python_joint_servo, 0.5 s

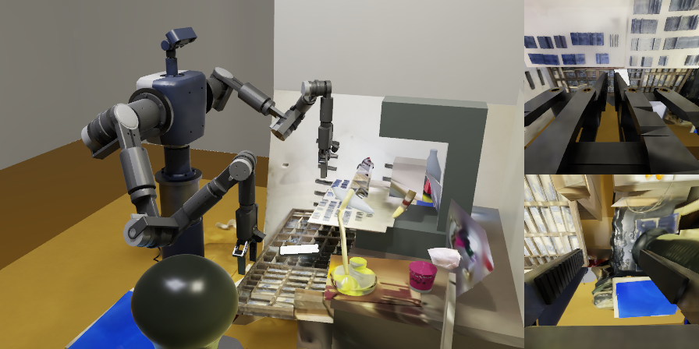R joints -57 63 88 -104 33 134 12, 464 -426 -17, 1 -2 -100, -3 -100 2, 75. L joints -151 -97 139 -76 -45 119 -60, 554 155 94, 0 0 -100, 0 -100 0, 9. Camera 944 -1615 747, -32 88 -34, 94 34 0
right.servo_j([-0.996, 1.095, 1.539, -1.814, 0.569, 2.336, 0.210])
right.gripper.move(0.075)
left.servo_j([-2.640, -1.697, 2.429, -1.325, -0.789, 2.069, -1.051])
left.gripper.move(0.009)

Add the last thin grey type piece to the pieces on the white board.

finish()
